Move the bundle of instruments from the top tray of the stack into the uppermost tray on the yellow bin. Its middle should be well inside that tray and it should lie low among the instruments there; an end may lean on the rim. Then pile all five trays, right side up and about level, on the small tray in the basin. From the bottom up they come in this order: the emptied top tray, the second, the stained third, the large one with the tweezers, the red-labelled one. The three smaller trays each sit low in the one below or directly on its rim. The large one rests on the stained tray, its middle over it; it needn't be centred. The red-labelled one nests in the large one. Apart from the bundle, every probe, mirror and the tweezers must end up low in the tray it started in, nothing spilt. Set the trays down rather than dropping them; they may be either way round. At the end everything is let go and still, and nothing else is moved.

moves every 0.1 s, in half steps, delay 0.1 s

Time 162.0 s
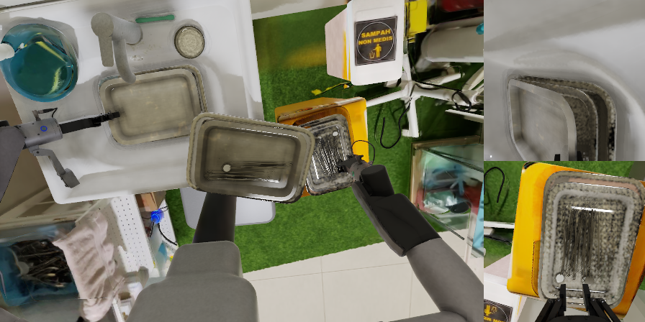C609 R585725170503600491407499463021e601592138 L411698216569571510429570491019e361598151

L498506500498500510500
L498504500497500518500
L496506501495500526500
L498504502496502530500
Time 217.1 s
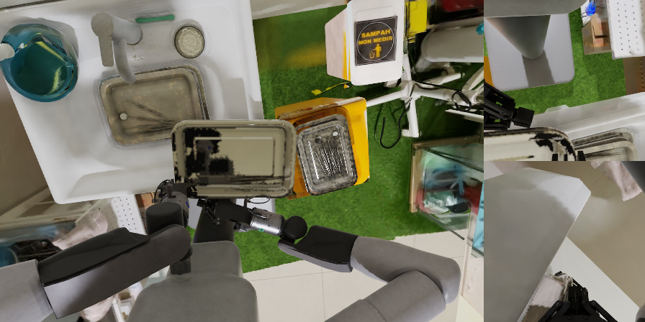C609 R469665162405500533477429434000e594614144 L459667178484598494401484500026e406551175

R502502509
R502502509 Le506496499
R503500507 Le508496500
R503502507
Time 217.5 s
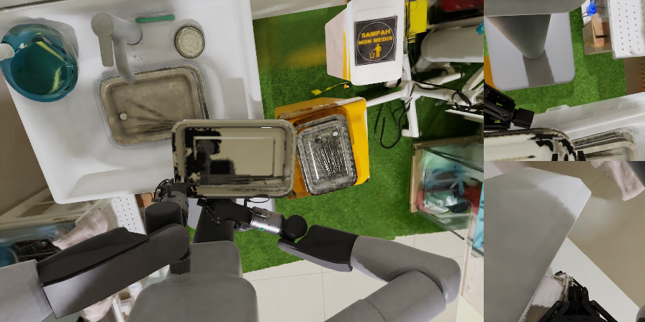C609 R469665163405500532477429434000e594614145 L459667178484599494401484499026e406550175

R501500504
R501500504
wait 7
R502498500
R502496500
L500500498500500502473
L500500500500500502473
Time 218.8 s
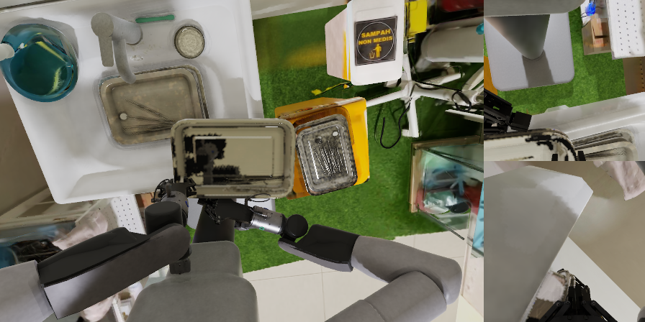C609 R470665164406500533477429433000e594613145 L459667178484598493401484499025e407550175

L500500500500500500476
L500500500500500500476
L500500500500500500476
R498498502
hold
R499498504
R499498506
